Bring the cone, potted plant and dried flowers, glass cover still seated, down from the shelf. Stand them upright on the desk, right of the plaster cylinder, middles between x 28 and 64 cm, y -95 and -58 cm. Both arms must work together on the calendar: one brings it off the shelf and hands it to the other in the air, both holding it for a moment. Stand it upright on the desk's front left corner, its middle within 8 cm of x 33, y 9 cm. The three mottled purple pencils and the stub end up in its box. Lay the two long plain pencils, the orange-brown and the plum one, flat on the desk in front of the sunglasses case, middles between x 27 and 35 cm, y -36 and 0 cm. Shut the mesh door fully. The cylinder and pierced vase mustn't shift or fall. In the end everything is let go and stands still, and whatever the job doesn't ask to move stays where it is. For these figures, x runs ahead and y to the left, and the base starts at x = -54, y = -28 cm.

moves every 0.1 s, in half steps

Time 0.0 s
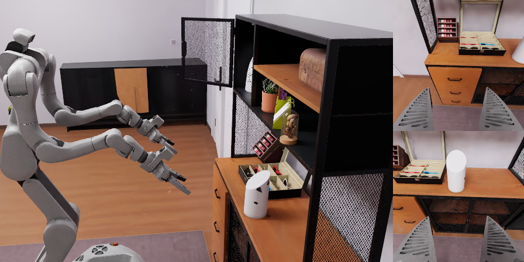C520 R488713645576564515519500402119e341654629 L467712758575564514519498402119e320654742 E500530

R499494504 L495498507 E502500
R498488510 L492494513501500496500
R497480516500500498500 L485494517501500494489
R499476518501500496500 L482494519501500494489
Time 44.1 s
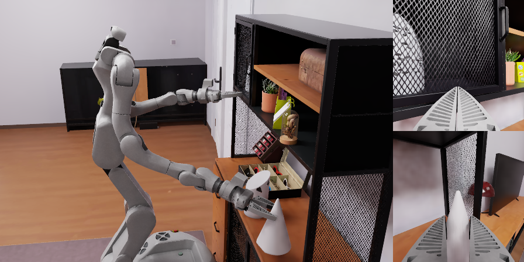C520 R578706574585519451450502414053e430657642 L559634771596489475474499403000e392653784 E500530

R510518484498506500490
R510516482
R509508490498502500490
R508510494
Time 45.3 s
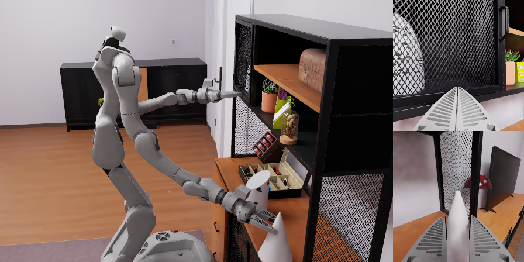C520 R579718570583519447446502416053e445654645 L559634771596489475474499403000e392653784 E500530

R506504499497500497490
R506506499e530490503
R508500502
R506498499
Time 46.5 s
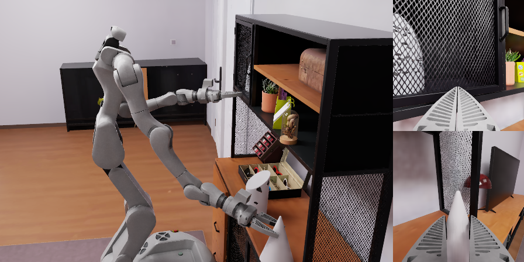C520 R580722570582517446445502416053e462647646 L559634771596489475474499403000e392653784 E500530

R501512504
R501516506
R501516506
R499514506
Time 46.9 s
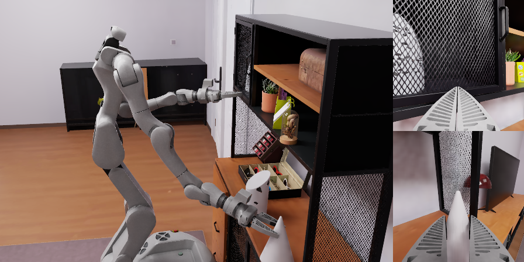C520 R581722569582518446445502416053e463646646 L559634771596489475474499403000e392653784 E500530

R499514506
R499514506
R499514506
R499514506
R499514506
R499514506
R498514508501498504490 L502500500
R498514508 L504500501
R498514508 L506500501
R496514507 L506502499
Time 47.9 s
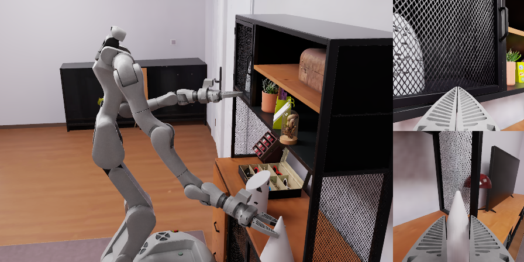C520 R581722569582518446445502416053e463646646 L560634771596489475474498403000e393653784 E500530

R496514507 L506502499
R496514507 L506500501
R496514507 L500500500
R498514508
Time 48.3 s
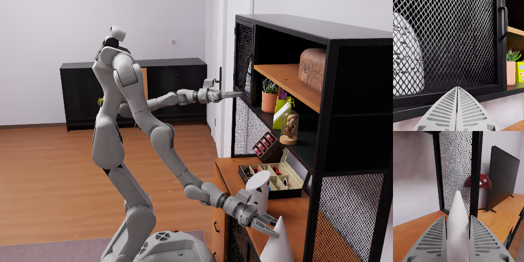C520 R581722570582518446445502416053e463646646 L560634771596489475474499403000e393653784 E500530

R498514508 L498500500
R497514505
R497514505 L474484496500500500521
R497514505 L450468492500500500521
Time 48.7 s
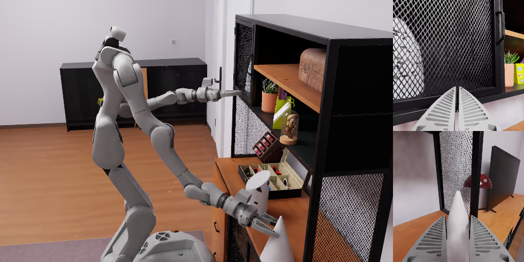C520 R581722570583518446445502416053e463646646 L557631770596488475475499403011e391653783 E500530

R497514505 L450472492500500502525
R495514505 L465484494500500502512
R495514505 L482496498498502501507
R497514505 L494504501
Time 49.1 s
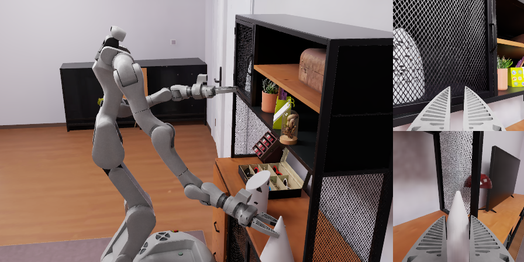C520 R581722570583518446445502416053e464646646 L551627770596488475474499403028e385652783 E500530

R497514505 L499506498
R497514505e492506500 L499506498
R495514505e490508500 L499504498
R492514498 L499504498
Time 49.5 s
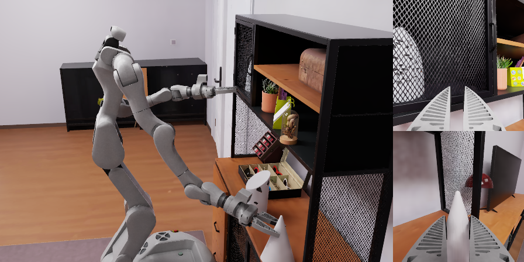C520 R581722571583518447446502416053e463646647 L551627769596488474474499403028e385652783 E500530

R491514496
R494512499e493504496
R494512501e488508497
R495512497
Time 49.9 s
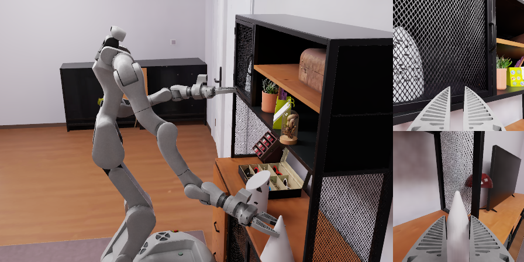C520 R581722571583518447446502416053e463646648 L551627769596488474474498404028e385652783 E500530

R493512496e496502489
R495512497e496502489
R494512499e499502487
R494512499e498500489
